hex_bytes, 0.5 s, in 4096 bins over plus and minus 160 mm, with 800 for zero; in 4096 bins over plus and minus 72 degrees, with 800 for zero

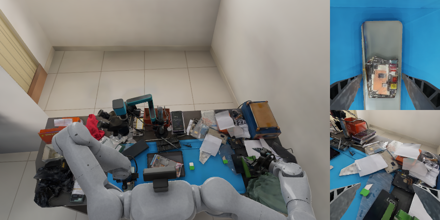R 461 1080 425, -46 58 68, 82 -2 57, 82. L -235 1219 314, 0 100 0, -100 0 -9, 62. Camera 1244, -1 83 56, 100 1 0

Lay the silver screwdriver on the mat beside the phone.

8008008008008008000207D19426458008008003EB
